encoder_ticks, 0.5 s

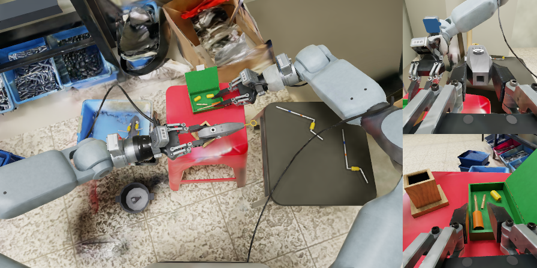R joints 31 58 -98 58 89 25 -73, 530 -32 451, -21 90 -39, 97 22 0, 25. L joints 137 25 -73 -117 -79 -31 23, 391 -8 564, 22 -97 -1, -97 -22 1, 29. Camera 154 3 1285, 31 1 -95, 0 -100 -1
2397,2708,931,2708,3063,2328,1213,25,3607,2337,1218,711,1151,1691,2314,29

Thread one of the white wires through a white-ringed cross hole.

2466,2638,926,2762,3056,2288,1201,26,3608,2337,1216,711,1150,1690,2316,0
